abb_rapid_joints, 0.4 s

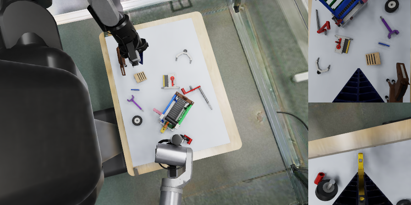R joints -42 -38 70 -95 -42 73 79, 259 -132 43, -1 -8 -100, -98 18 -1, 12. L joints -60 93 -113 -117 -71 1 -7, 234 282 154, 24 -46 -85, -97 -7 -23, 0. Camera 211 -50 995, 4 16 -99, 97 -24 0
T_ROB_R: MoveAbsJ [-42.2,-37.6,70.0,-94.8,-42.1,73.0,79.1], vmax, fine, tool0;
T_ROB_R: g_MoveTo 11.8;
T_ROB_L: MoveAbsJ [-59.9,92.7,-113.4,-117.4,-71.5,1.1,-7.1], vmax, fine, tool0;
T_ROB_L: g_MoveTo 0.0;

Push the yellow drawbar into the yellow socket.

T_ROB_R: MoveAbsJ [-43.7,-40.4,77.4,-101.2,-36.6,67.8,57.5], vmax, fine, tool0;
T_ROB_R: g_MoveTo 0.0;
T_ROB_L: MoveAbsJ [-64.5,89.1,-119.4,-120.4,-49.7,9.2,26.2], vmax, fine, tool0;
